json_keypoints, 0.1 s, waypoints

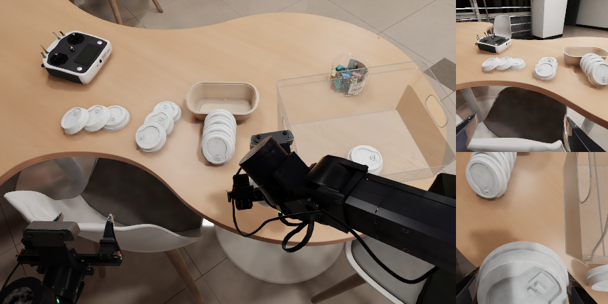R 316 -50 122, 57 11 -81, 13 -99 -4, 80. L 246 294 124, 98 -1 -17, -2 -100 -5, 88. Camera 2 2 699, 56 4 -83, 1 -100 -5
{"right": {"points": [247.8, -63.6, 219.9, 309.5, -1.0, 124.3, 322.8, -99.7, 120.1]}, "left": {"points": [127.9, 295.4, 144.9, 245.1, 240.6, 121.3, 247.1, 348.2, 126.9]}}

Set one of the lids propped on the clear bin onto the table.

{"right": {"points": [277.5, -22.7, 210.3, 316.9, 29.5, 100.9, 328.7, -55.6, 98.3]}}
